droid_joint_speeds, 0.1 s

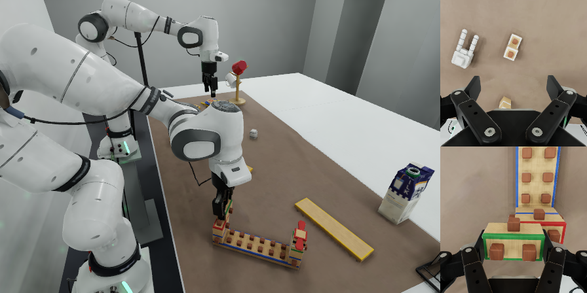R joints -6 -35 3 -164 3 129 34, 327 -417 94, 1 1 -100, -62 -78 -2, 64. L joints 6 -10 -31 -117 -6 108 -23, 473 206 238, 0 0 -100, 7 -100 0, 87. Camera 146 -903 647, 28 80 -53, 95 -33 0

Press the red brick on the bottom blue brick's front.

[0.01, -0.14, -0.10, 0.35, 0.00, -0.41, -0.18, 0.73, 0.00, 0.00, 0.00, 0.00, 0.00, 0.00, 0.00, 0.01]
